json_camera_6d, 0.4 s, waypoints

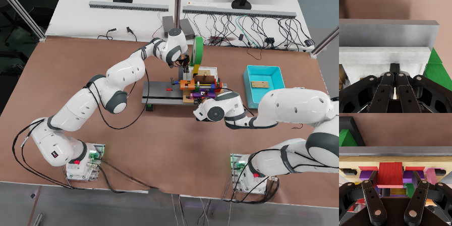R 215 -84 1068, 4 -26 97, -100 -4 3, 64. L 128 -295 1191, 29 36 89, 0 -93 37, 1. Camera 1113, 1 -41 -91
{"right": {"position": [0.215, -0.084, 1.068], "rotation": [-0.033, 0.965, 0.261, -0.999, -0.041, 0.028], "gripper": 0.064}, "left": {"position": [0.128, -0.295, 1.191], "rotation": [-0.958, 0.105, 0.268, 0.003, -0.928, 0.373], "gripper": 0.001}}

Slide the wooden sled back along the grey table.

{"right": {"position": [0.182, -0.083, 1.070], "rotation": [-0.025, 0.969, 0.245, -1.000, -0.027, 0.005], "gripper": 0.064}, "left": {"position": [0.096, -0.289, 1.190], "rotation": [-0.979, 0.052, 0.198, 0.033, -0.916, 0.401], "gripper": 0.000}}
